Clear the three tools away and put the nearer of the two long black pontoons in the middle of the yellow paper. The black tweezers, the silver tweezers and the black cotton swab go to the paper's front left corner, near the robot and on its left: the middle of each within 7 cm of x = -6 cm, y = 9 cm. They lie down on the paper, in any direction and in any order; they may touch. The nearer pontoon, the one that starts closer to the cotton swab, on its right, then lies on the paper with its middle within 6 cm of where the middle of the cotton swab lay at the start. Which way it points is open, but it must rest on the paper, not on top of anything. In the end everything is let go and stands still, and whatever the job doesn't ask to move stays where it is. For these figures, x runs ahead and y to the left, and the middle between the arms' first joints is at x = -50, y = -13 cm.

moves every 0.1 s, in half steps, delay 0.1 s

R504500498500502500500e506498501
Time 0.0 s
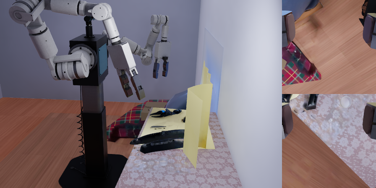C520 R492624587532595498552481417101e377509576 L538660798493600497429493430102e512618829

R517496490498508500500e521490512 L504498502
R532494483498516504500e546480521 L504498502
R550494477499522506500e572474531
R566498473499526506500e592472539
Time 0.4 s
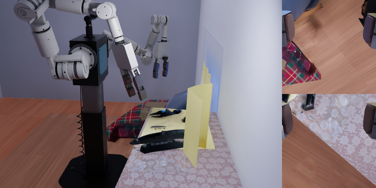C520 R498624584529596495543483411101e388505580 L538660797493600497429492430102e512618829

R580504476497530506500e611474545
R593512482497532506500e632482551
R604524497497530508500e649494557
R614538510495530509500e661508564
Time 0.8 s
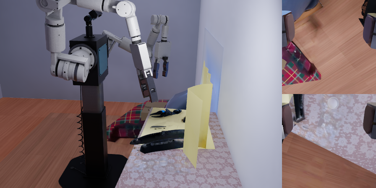C520 R516626582521597489522484404101e413503590 L538660798493600497429493430102e512618829

R620556532495528507500e666528567
R620574556497524506500e664546567
R615594581499520506500e660566568
R605612606501518506500e650582571
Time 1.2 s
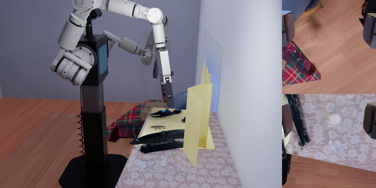C520 R541641593514598484502484401101e446512603 L538660798493600497429493430102e512618829

R590624627505514508500e636596570
R569634644507510507500e620606568
R546636654509508507500e599608564
R525630660511506509500e581606560
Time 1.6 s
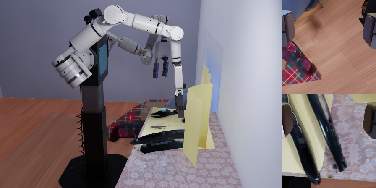C520 R556664618508599488493488401101e470528614 L538660798493600497429493430102e512618829

R508616654511506509500e564600554
R497600641511504507500e545588548
R488580620511502507500e530570539
R487556590507502505500e519552528
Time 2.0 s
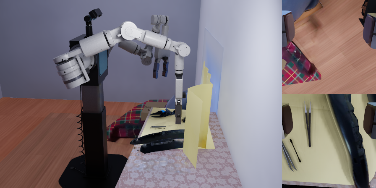C520 R556688652500600498488498401101e483548625 L538660798493600497429493430102e512618829

R493532551e510528517
R498512520e501508508
R502500504
R504498502
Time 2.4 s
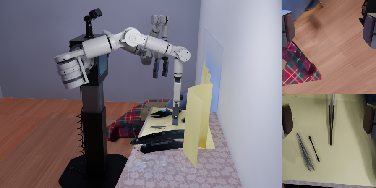C520 R554693659499600499487499401101e485554628 L538660798493600497429493430102e512618829

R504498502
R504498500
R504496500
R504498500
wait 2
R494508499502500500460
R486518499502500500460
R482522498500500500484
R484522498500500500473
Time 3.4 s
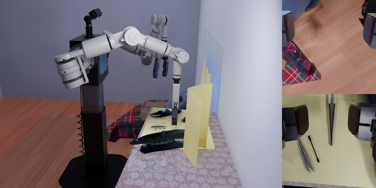C520 R553695659499600499487499401045e484553627 L538660798493600497429493430102e512618829

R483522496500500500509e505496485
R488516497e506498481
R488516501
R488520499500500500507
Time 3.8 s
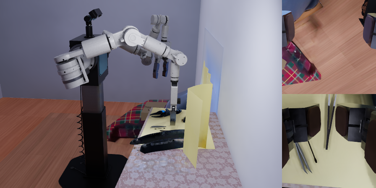C520 R550699658500600499487499401038e484551626 L538660798493600497429493430102e512618829

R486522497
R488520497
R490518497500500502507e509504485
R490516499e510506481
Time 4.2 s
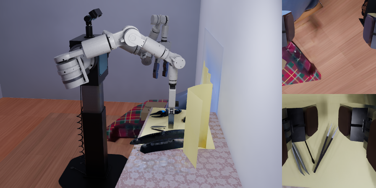C520 R547703658499600499487499401037e484551625 L538660798493600497429493430102e512618829

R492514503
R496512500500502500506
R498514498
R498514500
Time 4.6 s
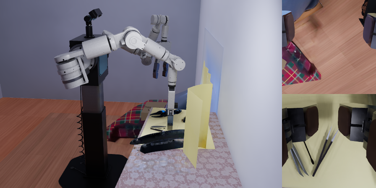C520 R546706658499600499487499401033e486553623 L538660798493600497429493430102e512618829

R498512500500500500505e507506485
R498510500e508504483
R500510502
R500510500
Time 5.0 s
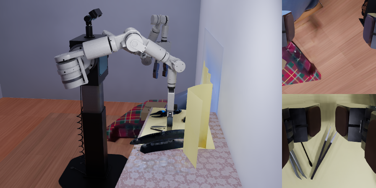C520 R545709658499600499487499401032e487554622 L538660798493600497429493430102e512618829

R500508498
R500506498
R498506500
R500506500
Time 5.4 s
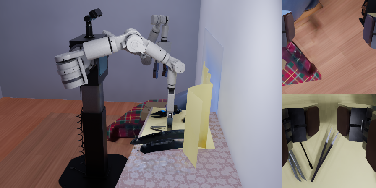C520 R546710658499600499487499401035e487555621 L538660798493600497429493430102e512618829

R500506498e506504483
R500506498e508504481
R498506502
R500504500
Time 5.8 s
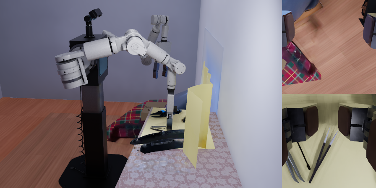C520 R545711658499600499487499401034e488556620 L538660798493600497429493430102e512618829

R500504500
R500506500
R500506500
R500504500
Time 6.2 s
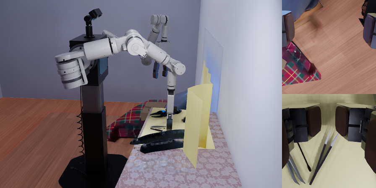C520 R545712658499600499487499401033e489556619 L538660798493600497429493430102e512618829

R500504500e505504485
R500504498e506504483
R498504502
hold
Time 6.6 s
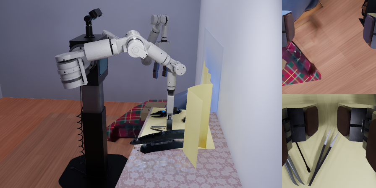C520 R545713658499600499486499401034e489557618 L538660798493600497429493430102e512618829

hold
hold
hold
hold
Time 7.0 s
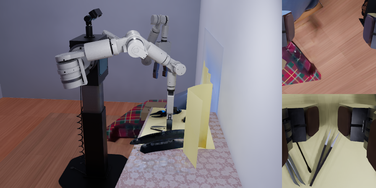C520 R545713658499600499486499401035e490557618 L538660798493600497429493430102e512618829

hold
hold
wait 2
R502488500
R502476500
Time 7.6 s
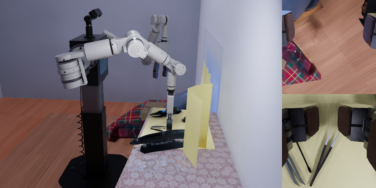C520 R545713658499600499486499401035e489557618 L538660798493600497429493430102e512618829

R502478500
R492486501500510498500
R480492502500520500500
R476492500500520500500
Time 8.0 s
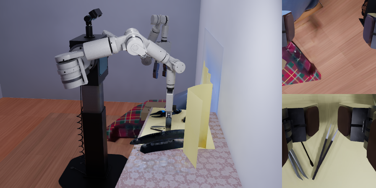C520 R543709658499600499481499402035e488554617 L538660798493600497429493430102e512618829

R486494499500514500500e497486488
R486498499500510500500e499492488
R486500503502508500500
R484500502500508500500
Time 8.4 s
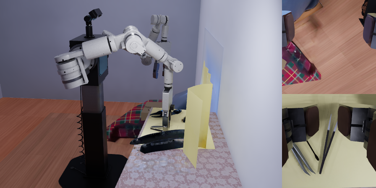C520 R540709658499600499471499404035e487551617 L538660798493600497429493430102e512618829

R488500501500508500500
R490502499500508500500
R488502499500508500500
R490500501
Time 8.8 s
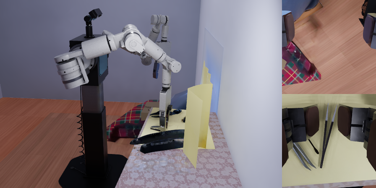C520 R537709659499600499465499406035e486549616 L538660798493600497429493430102e512618829

R490500501500504500500
R492500501500506500500
R494500501e503500490
R494500501500504500500e505502487
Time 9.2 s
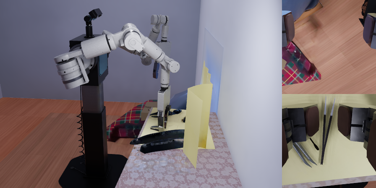C520 R535709659499600499462499408035e485548616 L538660798493600497429493430102e512618829

R494502501500506500500
R494504501500506500500
R496502500
R496502500500504500500
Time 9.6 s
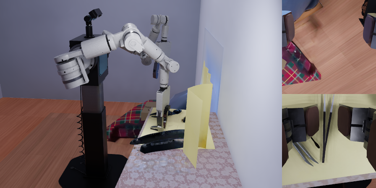C520 R534709659499600500459499409035e486548615 L538660798493600497429493430102e512618829

R496502500500506500500
R498502498
R498502498500504500500e505504489
R496504500500506500500e505504489
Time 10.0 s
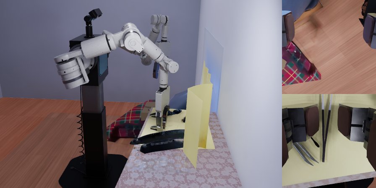C520 R533710659499600499456499410035e485548615 L538660798493600497429493430102e512618829

R496504502
R496502500500504500500
R496502500500506500500
R496502500500506500500
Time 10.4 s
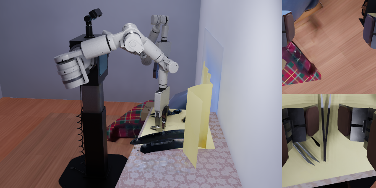C520 R532710659499600500453499412035e486548615 L538660798493600497429493430102e512618829

hold
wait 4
R500504500
R500504500
R500504500
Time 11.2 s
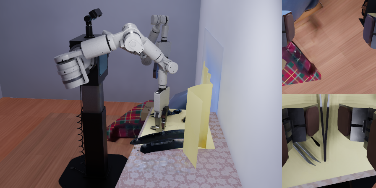C520 R532711659499600500451499413035e486548615 L538660798493600497429493430102e512618829

R500504502
R498506502
R498506500
R500504500
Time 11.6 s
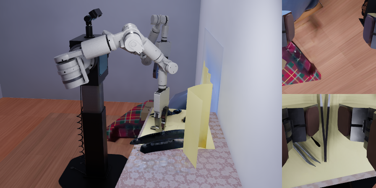C520 R532711659499600500451499413035e486548615 L538660798493600497429493430102e512618829

R500504502
R500506502
R500506500e507508489
R498504500e507510487
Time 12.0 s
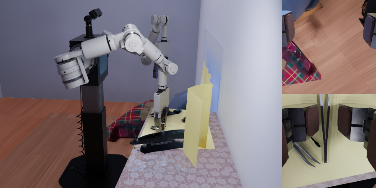C520 R532713660499600499451499413035e486549615 L538660798493600497429493430102e512618829

R500502504
R500502502
hold
hold
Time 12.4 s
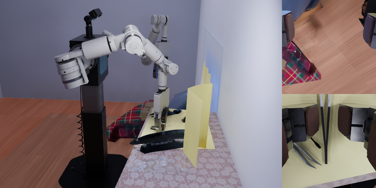C520 R532713660499600499450499413035e487550614 L538660798493600497429493430102e512618829

hold
R500502500
R500504500
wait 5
R498504500
hold
hold
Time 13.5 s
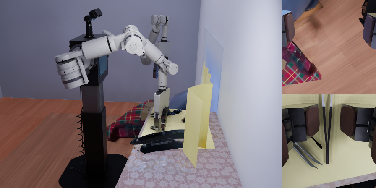C520 R531713660498600500450499413034e487550614 L538660798493600497429493430102e512618829

R500500500500500500500
hold
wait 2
R500502500500500500482
R500504500500500500482
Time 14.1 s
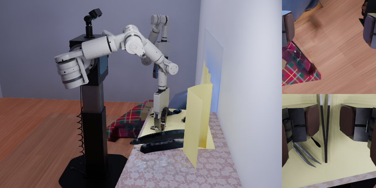C520 R531713660498600500450499413026e487550614 L538660798493600497429493430102e512618829

R502504500
R502504500
R502506500500498498500
R500506500
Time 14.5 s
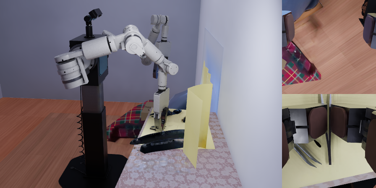C520 R532713660499600500450499413015e487550614 L538660798493600497429493430102e512618829

hold
hold
hold
hold
R503458510e489480507
